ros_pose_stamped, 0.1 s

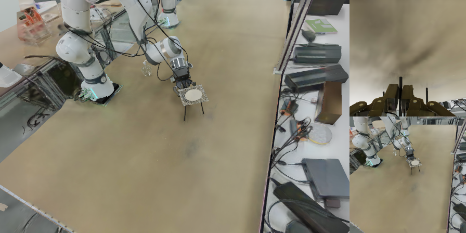R 561 64 34, 48 -62 -62, 81 59 4, 4. Camera 858 -592 752, -34 56 -75, 91 40 -11
pose: {position: {x: 0.5611, y: 0.0635, z: 0.0342}, orientation: {x: 0.417, y: 0.797, z: -0.182, w: 0.397}}
gripper: {position: 0.0044}

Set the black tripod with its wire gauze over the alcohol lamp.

pose: {position: {x: 0.5302, y: 0.0999, z: 0.0615}, orientation: {x: 0.430, y: 0.791, z: -0.189, w: 0.393}}
gripper: {position: 0.0000}
